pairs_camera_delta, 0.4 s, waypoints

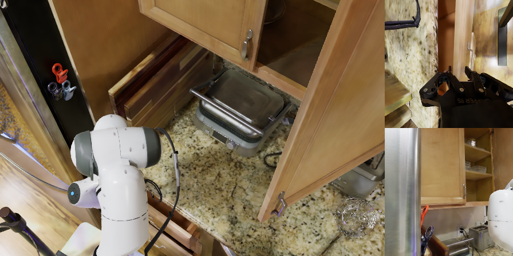R -222 279 1651, 47 20 86, -50 86 8, 43. Camera 1480, 0 -53 -85

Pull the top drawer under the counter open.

position x=-2 y=-1 z=-5 rotation rx=+0.2 ry=+0.2 rz=-0.2 grip=+1
